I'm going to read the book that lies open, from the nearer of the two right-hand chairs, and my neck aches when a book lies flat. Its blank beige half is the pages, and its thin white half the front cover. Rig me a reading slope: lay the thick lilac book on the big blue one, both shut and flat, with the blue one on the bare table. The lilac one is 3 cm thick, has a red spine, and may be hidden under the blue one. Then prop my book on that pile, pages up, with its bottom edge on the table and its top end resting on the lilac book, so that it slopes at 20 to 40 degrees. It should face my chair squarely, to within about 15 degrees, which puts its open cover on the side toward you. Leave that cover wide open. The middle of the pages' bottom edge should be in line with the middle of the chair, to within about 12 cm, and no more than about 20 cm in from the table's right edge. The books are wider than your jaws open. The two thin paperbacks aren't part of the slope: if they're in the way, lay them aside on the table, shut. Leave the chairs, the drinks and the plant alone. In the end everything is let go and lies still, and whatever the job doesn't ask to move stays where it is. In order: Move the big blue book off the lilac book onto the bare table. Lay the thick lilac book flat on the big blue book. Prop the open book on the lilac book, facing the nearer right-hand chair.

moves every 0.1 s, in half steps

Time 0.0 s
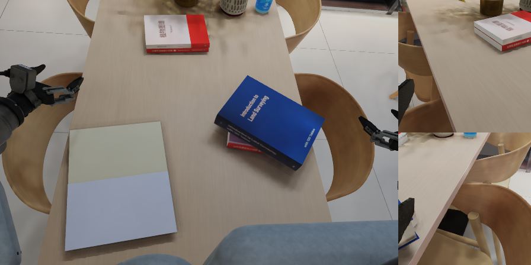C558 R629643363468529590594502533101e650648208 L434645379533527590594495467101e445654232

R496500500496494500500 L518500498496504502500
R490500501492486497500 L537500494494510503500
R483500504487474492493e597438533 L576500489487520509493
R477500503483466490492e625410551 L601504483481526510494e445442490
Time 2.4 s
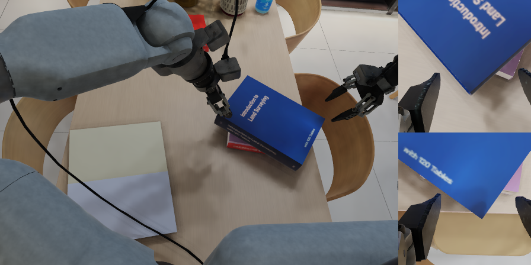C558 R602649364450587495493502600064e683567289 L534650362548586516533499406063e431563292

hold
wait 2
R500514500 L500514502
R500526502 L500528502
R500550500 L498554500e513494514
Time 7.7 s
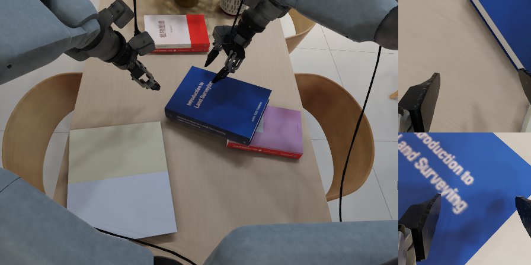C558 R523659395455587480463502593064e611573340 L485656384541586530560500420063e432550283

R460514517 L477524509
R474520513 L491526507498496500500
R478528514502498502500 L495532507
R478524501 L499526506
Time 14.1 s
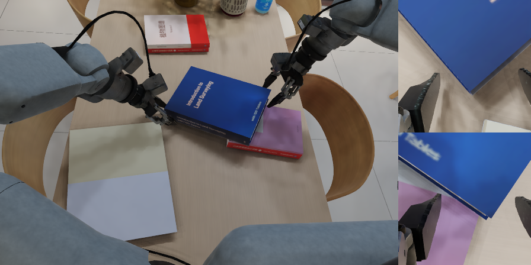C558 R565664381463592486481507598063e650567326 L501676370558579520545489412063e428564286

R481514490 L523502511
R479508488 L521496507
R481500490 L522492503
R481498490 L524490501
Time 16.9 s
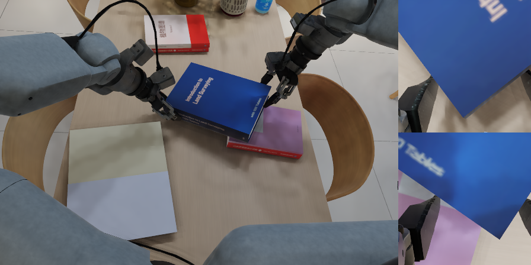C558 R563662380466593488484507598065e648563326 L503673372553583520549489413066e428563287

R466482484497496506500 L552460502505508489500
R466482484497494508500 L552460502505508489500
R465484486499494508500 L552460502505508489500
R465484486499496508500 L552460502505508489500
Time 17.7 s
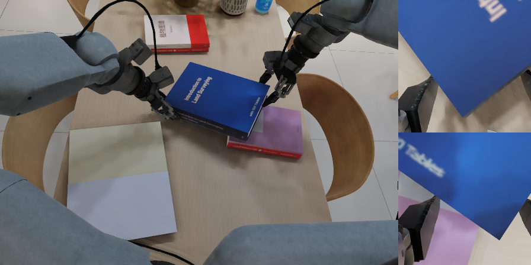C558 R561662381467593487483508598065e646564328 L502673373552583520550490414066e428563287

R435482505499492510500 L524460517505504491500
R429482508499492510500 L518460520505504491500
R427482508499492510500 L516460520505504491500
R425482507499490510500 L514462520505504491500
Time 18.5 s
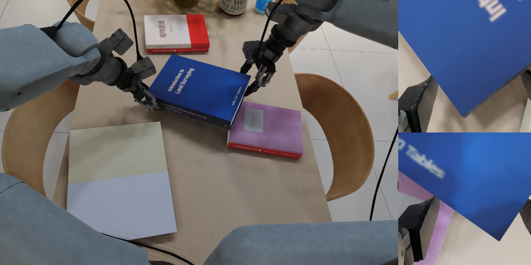C558 R548664390466593486477507597066e631568335 L489672379549584523554491416066e427564285

R421486503499492512500 L518462520505502493500
R421488503499492512500 L518462520507502493500
R419488501496490514500 L518462522507504493500
R419490501496490514500 L516462520507504495500
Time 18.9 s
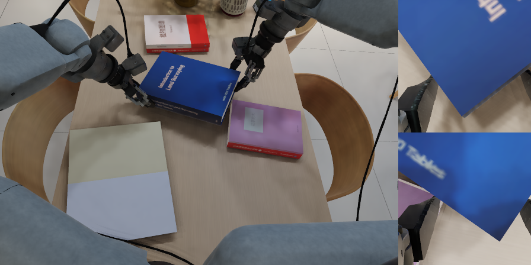C558 R542665395464592485474506596066e623571338 L482672382547585525557492418066e426565284

R420492497498492516500 L516464518507504495500
R418496495498492518500 L516466516504504496500
R418496495496490518500 L516468516504504498500
R423496491496492518506 L522468515506504499500
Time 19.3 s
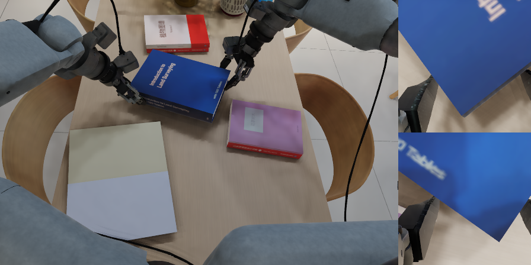C558 R535668398461591484471504596066e617576340 L476672383542587526560495420066e426565284

R429496490498494518500 L529470513506506499500
R433494486496494518500 L533470512504506498500
R433494484496492518500 L535472510504506498500
R437492485498494518500 L541472511504506496500
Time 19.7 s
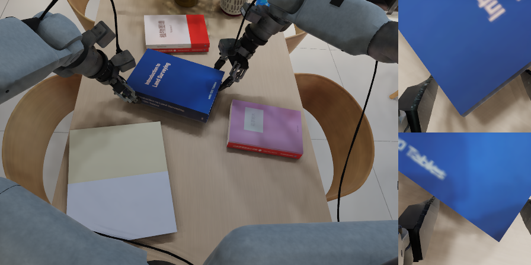C558 R531672400456589484469502595066e614581341 L472673384537589527561498421066e427564284

R440492481498494516500 L543476509504508496500
R440492479496494514500 L547478510504508496500
R442492477496494514500 L551480510505508495500
R444486475496494514500 L554478506505508493500
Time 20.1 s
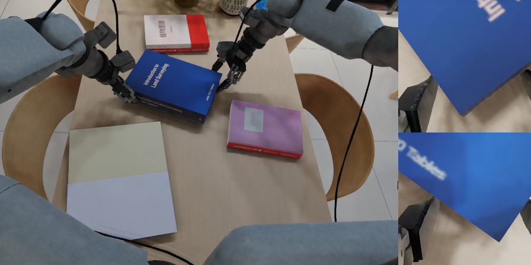C558 R530675401455588484469501595066e613584341 L471674385534590528562501422066e427564285

R447486474496494514500 L554480504503508492500
R446488476496494514500 L556482506503510492500
R448486476496494514500 L556480506503510492500
R448486476497494512500 L556482506505510493500
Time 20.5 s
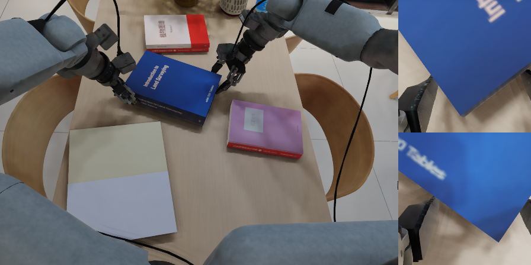C558 R530676401454587484468501595066e613585341 L471675385533590528562501422067e427564285

R448492476497496512500 L556486506505508491500
R451490474497496512500e496518502 L556484504503508490500
R451488474497496512500e494516501 L556478502503510490500e509490511
R453486474495496509500 L558474505503510490500
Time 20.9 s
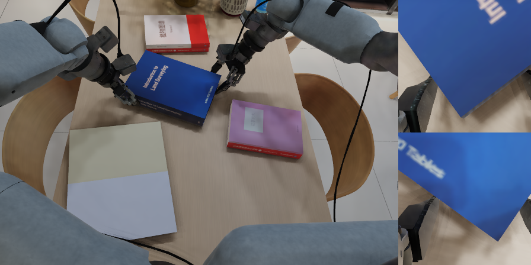C558 R529677401452586484469500595067e614587341 L471677385533590528562502422067e428564286

R455488475495494509500 L556474502503510490500
R455488475497494510500 L558474503503510490500
R453486474497496510500 L558474503503510490500
R453486474497496508500 L558474503503510490500
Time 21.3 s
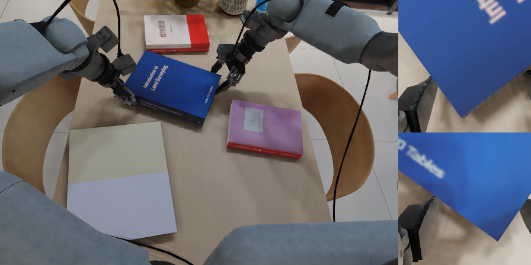C558 R529677401452586483469501595067e614587341 L471677385533590528562502422067e428564286

R455488475497496508500 L558474503503508490500
R453488474497494510500 L558474503503508490500
R453486474497494510500 L558474503503510490500
R455486475497494510500 L558474503503510488500
R453488474497494510500 L558474503503510488500
R453488474497494510500 L558474503503510488500
R468488484497496508508 L542478499503510490500
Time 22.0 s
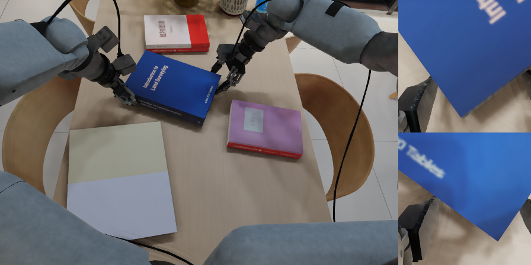C558 R529677401452586483468501595067e614587341 L471677385533590528562502421067e428564286

R483490492497496508500 L527482495503510490500
R502492502497496508514 L503488488501508490514
R520494516497498508500 L482494486501506492500
R522484515500500504496 L471494489500502496496
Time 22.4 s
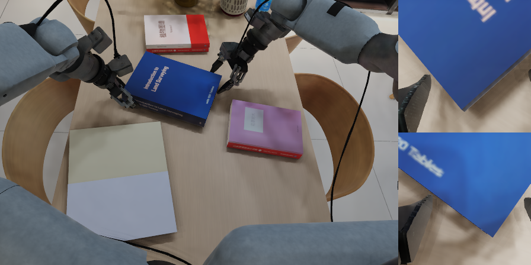C558 R531675401449584481466501594076e614588341 L470675383539588527558500418077e426564283

R523478511500504500489 L467494492500498500489e486510478
R517458496500502498491 L492468497502502502491
R516444488 L512446499500504500500
R531448477500506500500 L540440499500512500495
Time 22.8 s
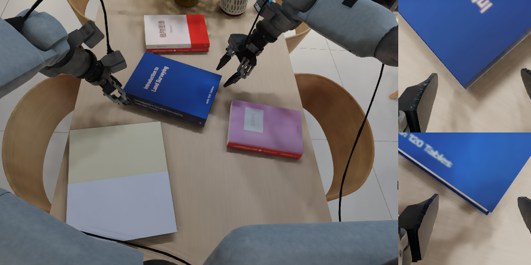C558 R535667401449584482468501595067e621583339 L469669381539588526556499417066e425563280

R546460467500510498500 L551450496500516502495
R573476446498512496500 L584466488498524504486
R584488431498514496500 L607478484497530506488
R600498419498518496494 L625490478497536506480e531490548
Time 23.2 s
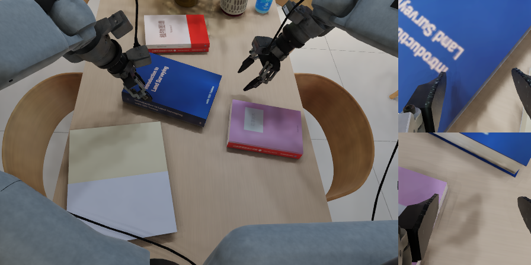C558 R551662393449585489481501598067e644574331 L486663379540590518541500409051e430558286

R603502413498518496494 L628496477497538506486e534496554
R603502413498516496494 L632502473498538504479
R602502415498518496500 L632502475497538506485
R602502417498518496500 L630502473497538506478
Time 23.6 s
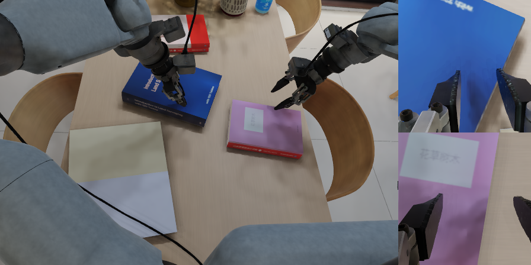C558 R574662377450587497496501600061e668572313 L512663374539592506516500401026e439556298

R602500419498518496500 L630500475497538506485
R593500426498518496495 L615500477499534506484e561504561
R584500433498516496495 L605500482499530506491e558508555
R558500452500510498500e541504426 L578500487500522504489
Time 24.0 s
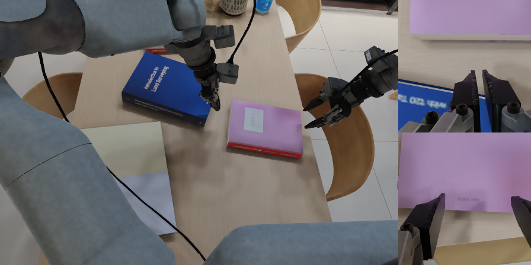C558 R593663364453588502508502600057e683574293 L534663370535593496492499400003e451555309

R538500468500508500500e524500450 L555500492500516502494
R518500484 L524500499500506500500
R507502493 L508500501
L502500500
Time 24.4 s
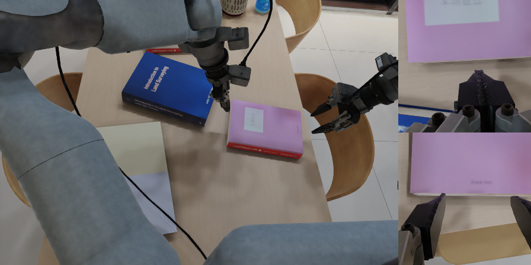C558 R596662361453588503511502599056e685574287 L538663369535594495488499401000e455555312

hold
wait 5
R502512500 L500512500
R504522502 L498524500
R506542501 L496542498
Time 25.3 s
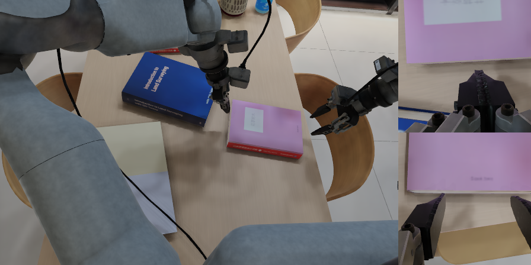C558 R597665361453588504511501599056e685575288 L539666369535594495488499401000e455556313

R508554501 L496554498
R506554499 L496552496
R502546498 L498542498
R498536500 L502534500
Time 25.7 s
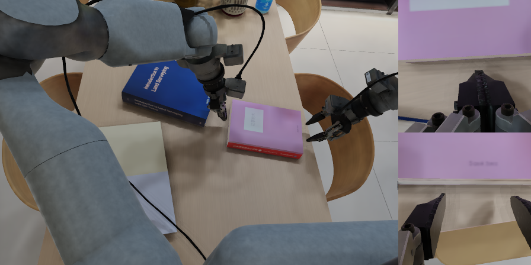C558 R597675362453588504511501599056e684576290 L539675369535594495488499401000e455561315

R494532499e490494519 L504530498
R486518500e488492521 L512518497
R480508500 L521508496
R478498501 L523500497
